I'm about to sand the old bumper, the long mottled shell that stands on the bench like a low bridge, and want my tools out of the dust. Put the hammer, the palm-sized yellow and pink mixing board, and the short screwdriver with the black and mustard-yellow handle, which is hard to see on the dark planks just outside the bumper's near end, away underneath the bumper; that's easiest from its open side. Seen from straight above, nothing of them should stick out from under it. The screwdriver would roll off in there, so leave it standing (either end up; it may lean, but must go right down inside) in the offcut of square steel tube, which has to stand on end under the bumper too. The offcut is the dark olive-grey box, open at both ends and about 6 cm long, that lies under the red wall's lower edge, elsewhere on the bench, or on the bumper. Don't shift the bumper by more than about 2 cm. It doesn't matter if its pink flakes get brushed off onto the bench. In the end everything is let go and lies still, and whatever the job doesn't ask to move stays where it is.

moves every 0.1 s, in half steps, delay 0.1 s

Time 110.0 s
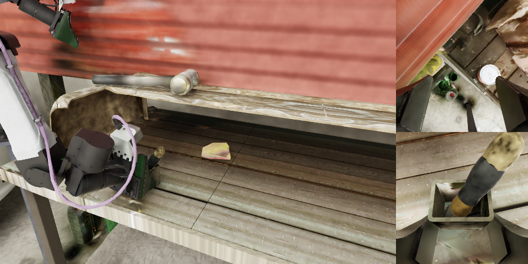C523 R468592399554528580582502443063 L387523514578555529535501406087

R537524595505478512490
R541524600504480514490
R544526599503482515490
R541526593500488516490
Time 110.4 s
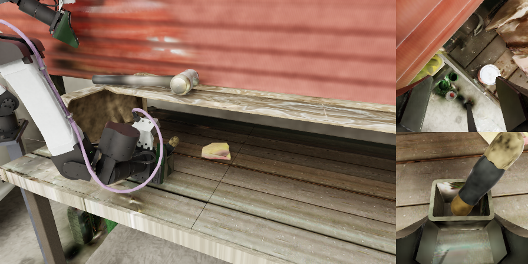C523 R477592416545525586589501454062 L387523514578555529535501406087

R538526589500492516490
R531528578500496516490
R525526568499498513490
R518512549499498509490
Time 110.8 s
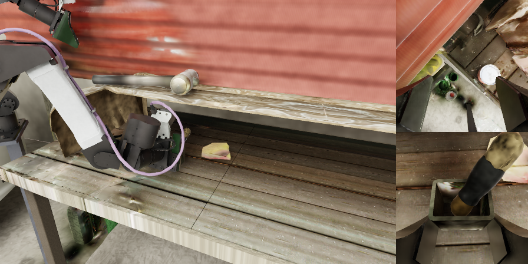C523 R483592427542525587590501457062 L387523514578555529535501406087

R511500537501496503490
R506500522
R506500517
R507500516
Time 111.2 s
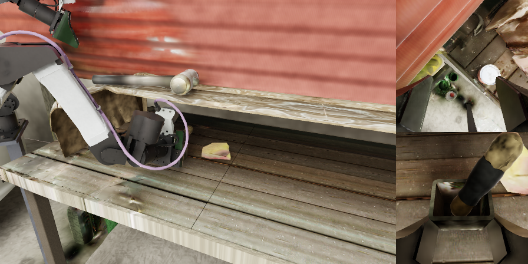C523 R483592429541526587590501457062 L387523514578555529535501406087

R507500516
R507500516
R507500516
R505500515
R501502510
R499502506
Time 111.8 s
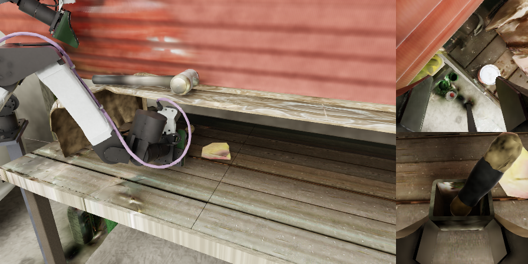C523 R484592431541525588591502458062 L387523514578555529535501406087

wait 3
R497512501
R497524501
R497518501
R496512500
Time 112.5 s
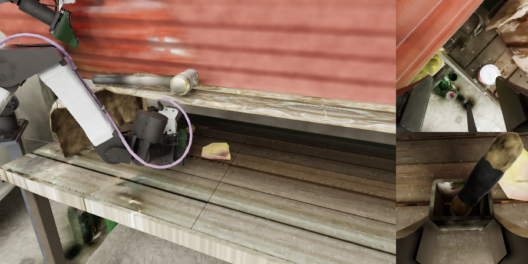C523 R485592431540524588591501458062 L387523514578555529535501406087

R495512497498500503525
R495512497498500503525
R495512497498500503523
R491516495
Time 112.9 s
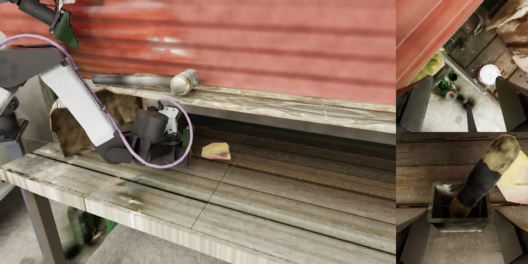C523 R486592432540523588591500458086 L387523514578555529535501406087

R490520494499500506500
R490518494499500506500
R490518494
R479502472499498502500
R469486450499494497500
R449480417499492497500
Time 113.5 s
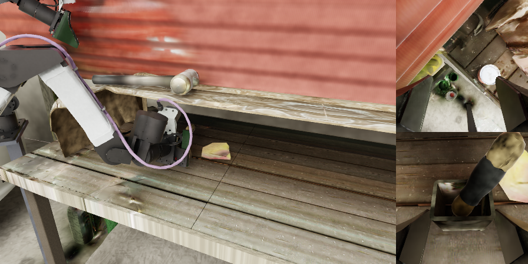C523 R482594431538524589592501461086 L387523514578555529535501406087

R440468389500494500500
R436458371500500504500
R435448372499502506500
R445436383495520516500
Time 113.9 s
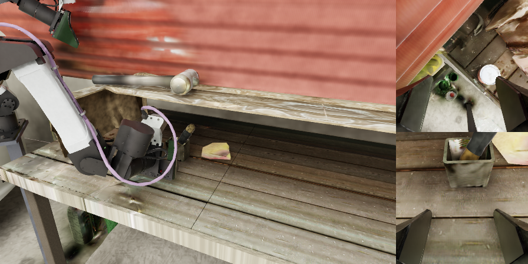C523 R474591412539525589591504459086 L387523514578555529535501406087

R453430390492536526500
R463408416486552531474
R473394431483566537474
R477382440480582539483
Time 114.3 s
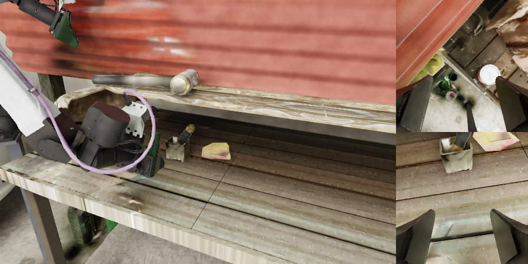C523 R470574398553531579581507442061 L387523514578555529535501406087

R476382442479592544500
R482374455480598539500
R487366455481604533500
R492398465477604531500
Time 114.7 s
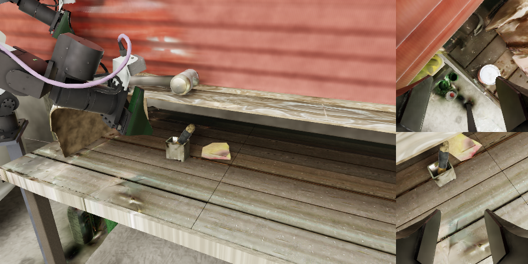C523 R469549398574543552554508416061 L387523514578555529535501406087

R496430470475604532500
R499434478476602525500
R502430485475600520500
R499428497478590510500
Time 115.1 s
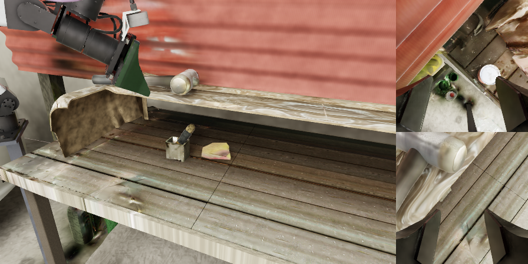C523 R471532406583552518519504402061 L387523514578555529535501406087

R498424503481582501500
R497448505483568497500
R501466510484558495500
R505492512486548496500
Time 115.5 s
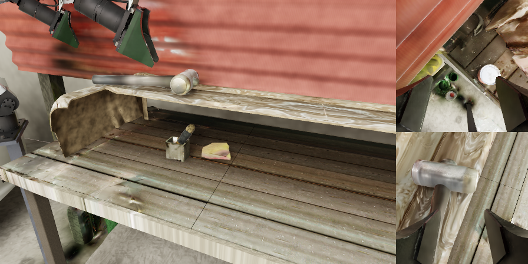C523 R475521418586550494492502400061 L387523514578555529535501406087

R510502519490540494500
R513516521492528493500
R516522523496520491500
R506514501496514495500
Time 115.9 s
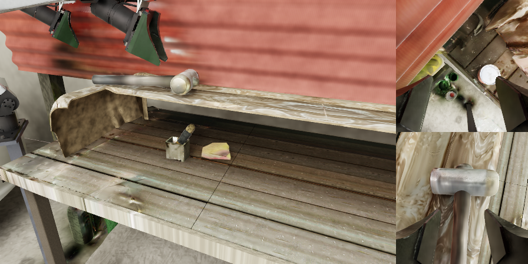C523 R478526429586550485483500401061 L387523514578555529535501406087

R501500487495510497500
R500486477496510495500
R500484477496510495500
R500484477496510495500
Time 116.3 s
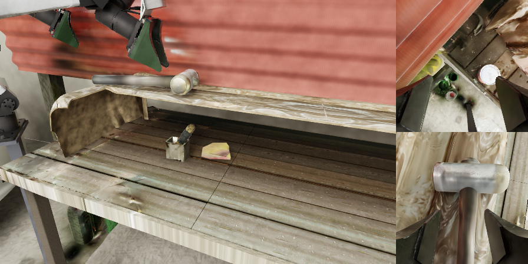C523 R478527429585550485483500401061 L387523514578555529535501406087

R500484477496510495500
R500484477496510495500
R500484477496510495500
R500484477496510495500
R499488481496508495500
R497492485497506498500
R497496489
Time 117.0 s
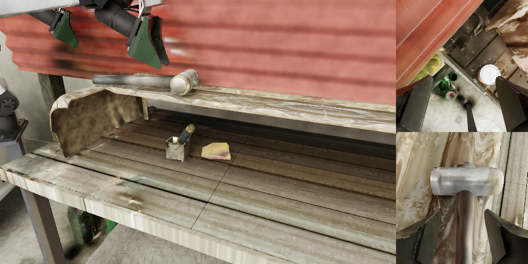C523 R478525428586547481479499402061 L387523514578555529535501406087

R496498491
R498498496
hold
hold
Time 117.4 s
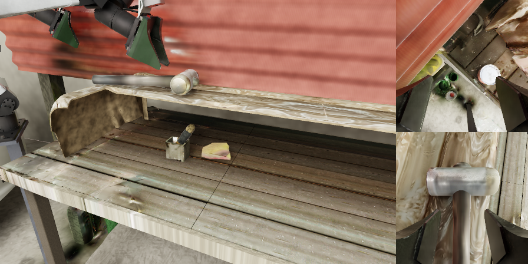C523 R478526427586548480478498402061 L387523514578555529535501406087

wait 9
R510504499505500496500
R522512499510502490500
R527534502509502492500
R532544505509502492500
R535542504509500492500
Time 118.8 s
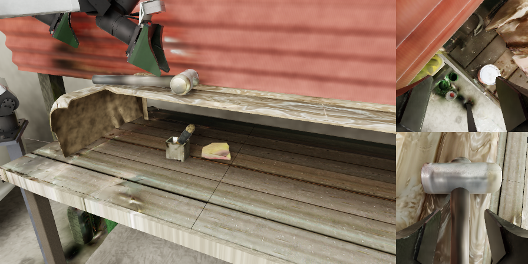C523 R479532426585548479478497403061 L387523514578555529535501406087

R530540504507498492500
R526530503507498492500
R521518503507496492500
R515510506505496496500
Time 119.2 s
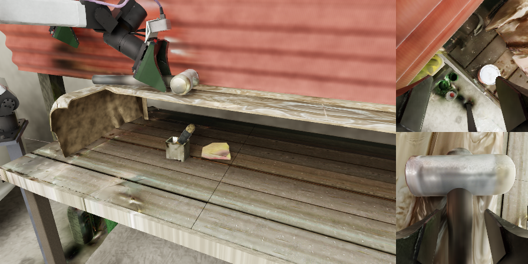C523 R482540426585547478476498403060 L387523514578555529535501406087

R508516507502496501500
R506514506
R506514506
R506514506499496502460
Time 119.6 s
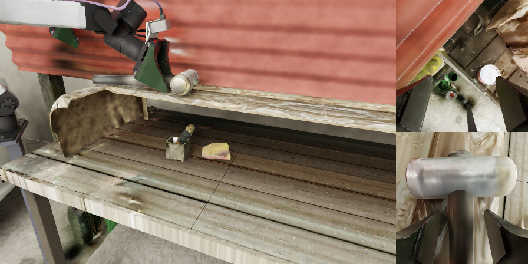C523 R482540426586547478476498403060 L387523514578555529535501406087

R506514506499496502460
R506514506499496502460
R504516505498496503469
R504516505498496503469
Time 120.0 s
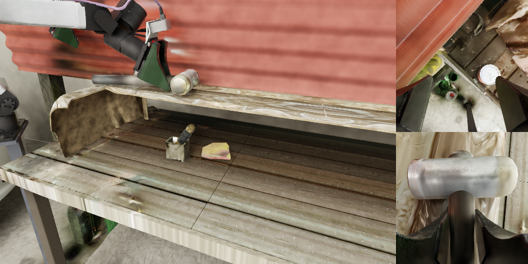C523 R482540426586547478476499403032 L387523514578555529535501406087

R504516505499498502469
R502514501495498509490
R498514496488498516490
R497486494488498516490
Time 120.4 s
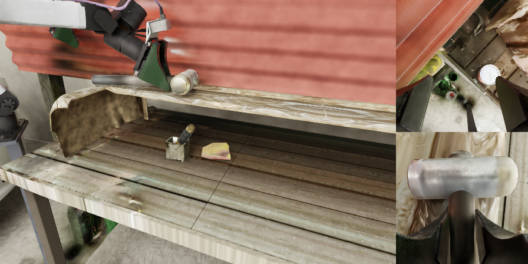C523 R482540426585548479477498403032 L387523514578555529535501406087

R495460488489498515490
R491436479492498509490
R486412469494500503490
R484394463496502495490
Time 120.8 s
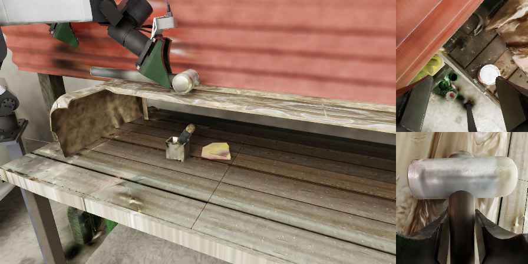C523 R482538425580556481481493402032 L387523514578555529535501406087

R486378457498504487490
R494362459506510473490
R503344463513514461490
R514348469515518453490
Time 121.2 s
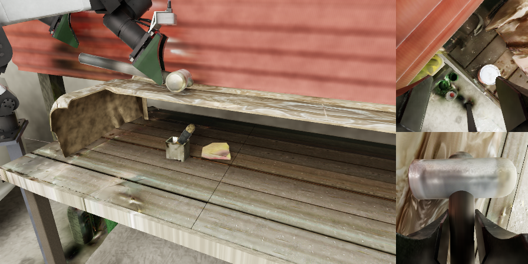C523 R477536422574564481487487402032 L387523514578555529535501406087

R521352475517518450490
R525356480517518450490
R525356480517518450490
R525356480518518448490
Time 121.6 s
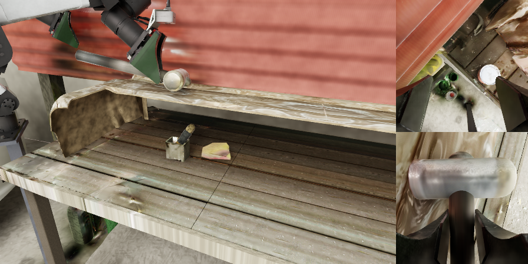C523 R476535422574565481487486402032 L387523514578555529535501406087

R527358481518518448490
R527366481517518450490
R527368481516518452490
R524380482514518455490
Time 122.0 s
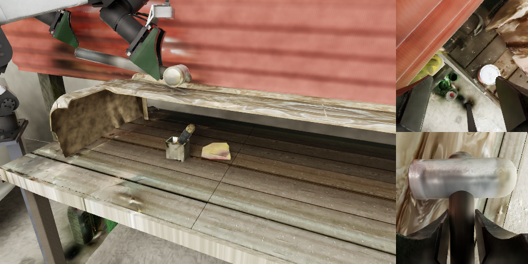C523 R477530422577562482486489402032 L387523514578555529535501406087

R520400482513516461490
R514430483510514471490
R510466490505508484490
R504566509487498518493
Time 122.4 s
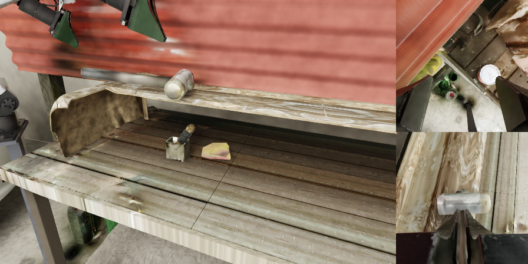C523 R477495415593531480474516405000 L387523514578555529535501406087

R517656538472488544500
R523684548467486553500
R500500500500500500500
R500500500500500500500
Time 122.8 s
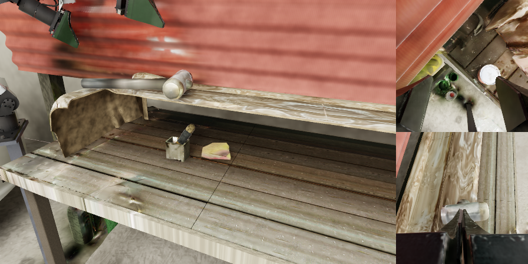C523 R480504417591536477472509404000 L387523514578555529535501406087

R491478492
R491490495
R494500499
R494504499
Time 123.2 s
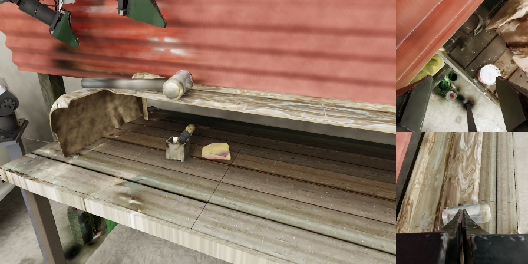C523 R480500416592532477472513405000 L387523514578555529535501406087

R491504499497496505500
R478512506499490509540
R466522515500484512540
R459554523497480521540
R460580533496476528522
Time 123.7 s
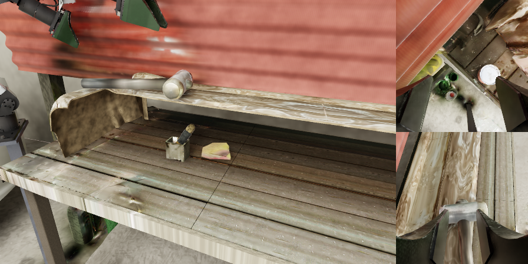C523 R478503414591535477473510404043 L387523514578555529535501406087

R467596541494476527516
R475604543493478524506
R486588531498484515500
R497566521502490508500
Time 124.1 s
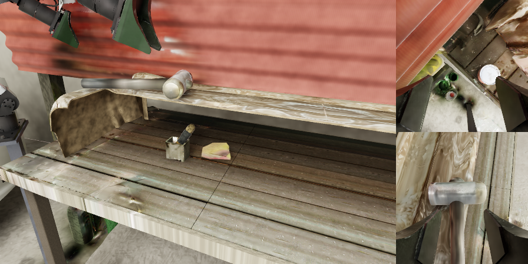C523 R474520417587546481478499402059 L387523514578555529535501406087

R499552513501494505500
R499548509499496506500
R498534508499496506500
R496520507500496504500
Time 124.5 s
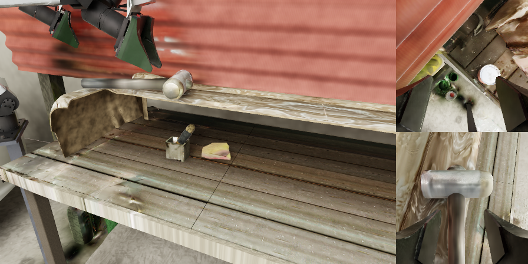C523 R474527417586547480479497402059 L387523514578555529535501406087

R498508508
R496508507
R495510504500496504500
R495510504500496504500
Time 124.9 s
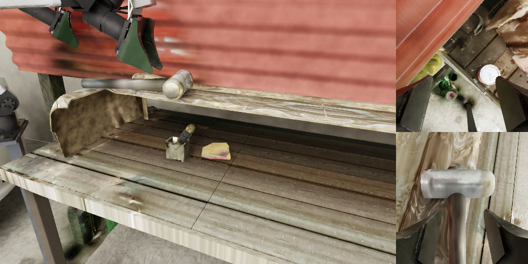C523 R474526417586547480479498402059 L387523514578555529535501406087

R495510504500496504500
R495508504500496504500
R495504504
R496502502
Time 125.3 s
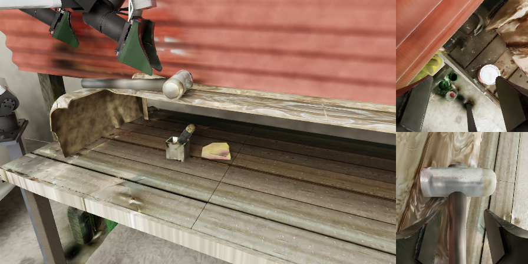C523 R474527418586548481480498402059 L387523514578555529535501406087

hold
hold
hold
hold
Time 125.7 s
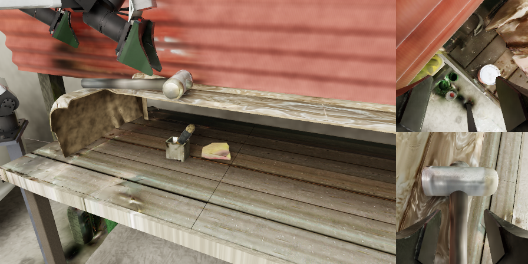C523 R474528418586548482480498402059 L387523514578555529535501406087

hold
hold
hold
hold
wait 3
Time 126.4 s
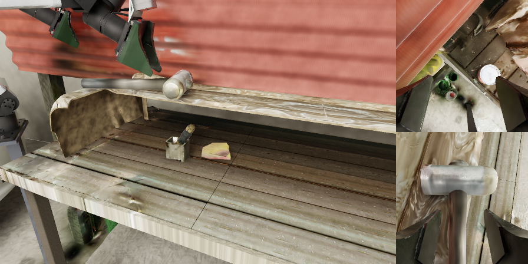C523 R474528418585549482480497402059 L387523514578555529535501406087

hold
hold
R517518503500504496490
R535536504500508493490
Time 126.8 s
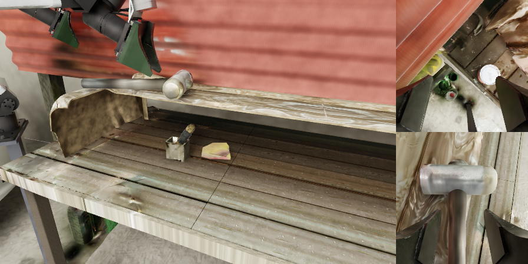C523 R474528418585549482480497402056 L387523514578555529535501406087

R543554506500508493494
R547568506500506493500
R545574505500506496500
R545576503499504497500
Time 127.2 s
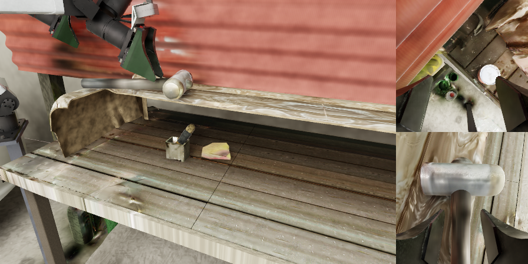C523 R475534419586548482481497402050 L387523514578555529535501406087

R542568499
R539566497497504501500
R528544500500504500500
R521522500501504498500
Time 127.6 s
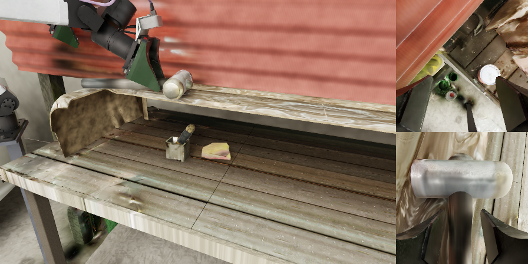C523 R477538418586547481480497402050 L387523514578555529535501406087

R518520501
R518522501
R518522501501504498460
R518522501501504498460
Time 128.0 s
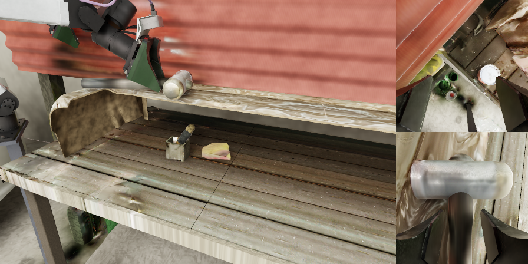C523 R477538418586547481480497402035 L387523514578555529535501406087

R518522501501504498465
R517522498501506498469
R517520498501506498469
R517520498501504498469
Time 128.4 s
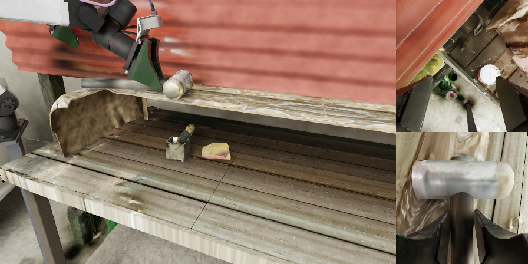C523 R478538419586547481480498402032 L387523514578555529535501406087

R516522500495504504490
R513522501492504509490
R512506503491502511490
R505490503493500512490
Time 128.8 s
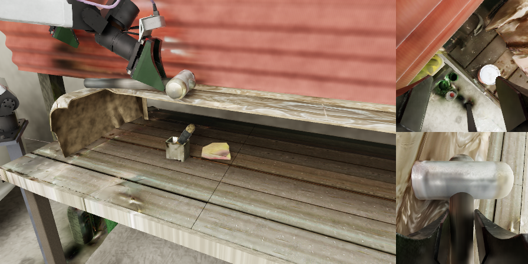C523 R481538419586546479478497403032 L387523514578555529535501406087

R499474502494498510490
R496460502498498508490
R496442502502498501490
R495426504508498493490
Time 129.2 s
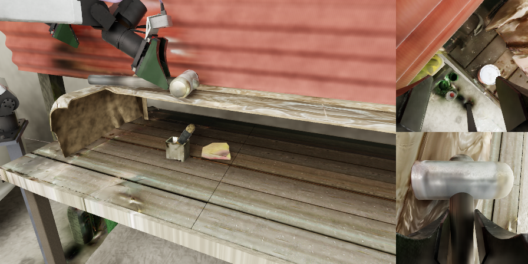C523 R482537420584549477478492403032 L387523514578555529535501406087

R496428502510498490490
R495428501511498488490
R494430503510498487490
R494430503510500487490
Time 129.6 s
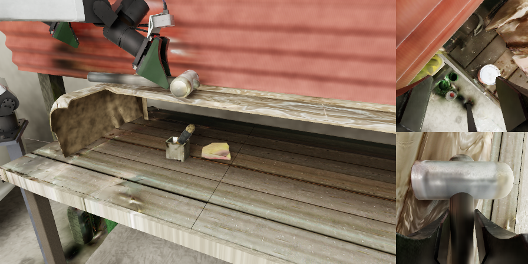C523 R482537420583551477478492403032 L387523514578555529535501406087

R494430503510500487490
R494430503510500487490
R497432501509500484490
R499438497509502484490
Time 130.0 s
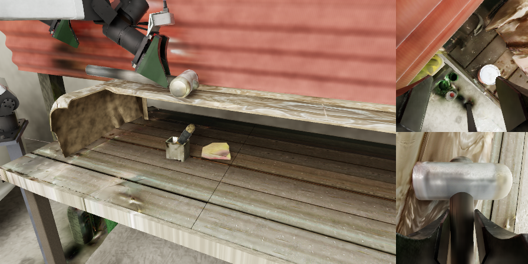C523 R482535420583552479479493402032 L387523514578555529535501406087

R502446497506504485490
R502446497506502485490
R502448497506504485490
R505450499507504483490
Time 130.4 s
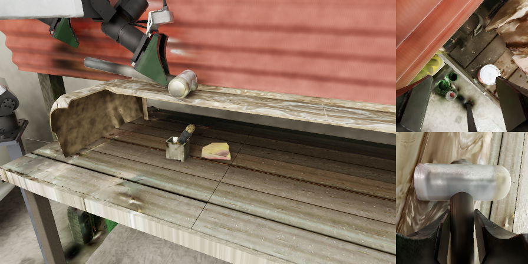C523 R481535420582553479480492402032 L387523514578555529535501406087

R505450499507504483490
R505454499507504483490
R505460499506504485490
R504462498505504487490
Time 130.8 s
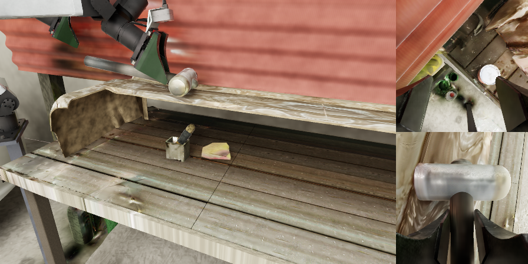C523 R481534420583552479479493402032 L387523514578555529535501406087

R504464498507502488490
R504468498506502490490
R503478499505502491490
R504492500
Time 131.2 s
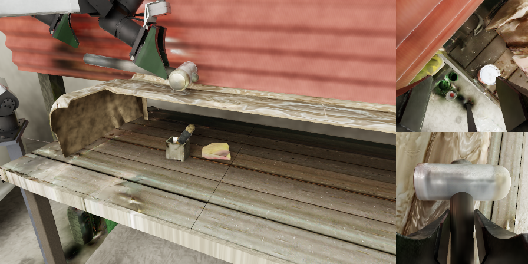C523 R481529419585548479478497403032 L387523514578555529535501406087

R503506502
R501514505
R501516505
R501516505
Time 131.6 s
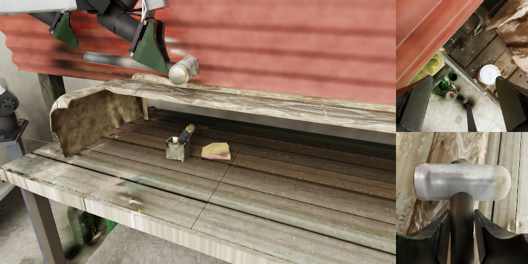C523 R482527419586546478477498403032 L387523514578555529535501406087

R496492484501494503490
R491470464503490499490
R485460434505484499490
R480454410507482495490
R485478383505478491490
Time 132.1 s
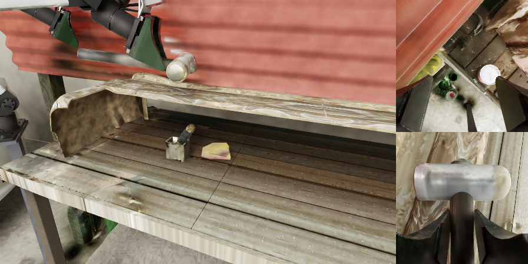C523 R479523413587546485483499401032 L387523514578555529535501406087

R493506376504472489490
R504552394502464489490
R516580424502456489490
R541632468501450494490
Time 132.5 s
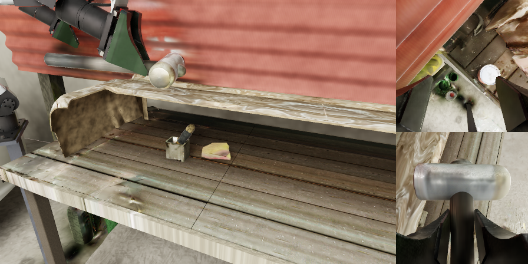C523 R474526384589543484484497401032 L387523514578555529535501406087

R561668503504444498490
R574670531508442493490
R580656546511442488490
R601632561513448482490
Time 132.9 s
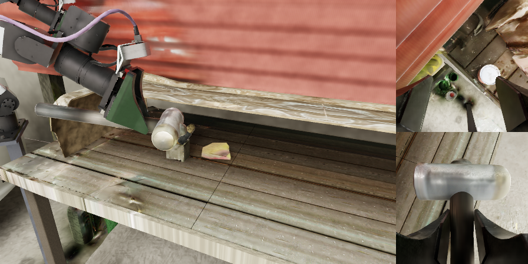C523 R476556377586551495498493400032 L387523514578555529535501406087

R613612561515454479490
R615598557516462477490
R609592551516468480490
R597582544515474481490
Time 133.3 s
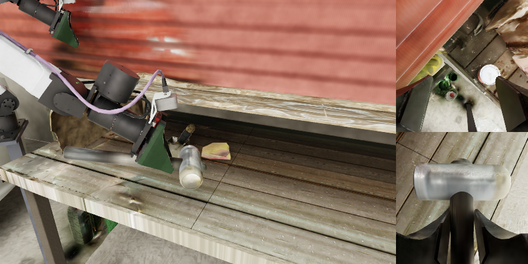C523 R488578380585553503508494400032 L387523514578555529535501406087

R592570541516476484490
R585546540515478481490
R579528539516478480490
R560538537515478486490
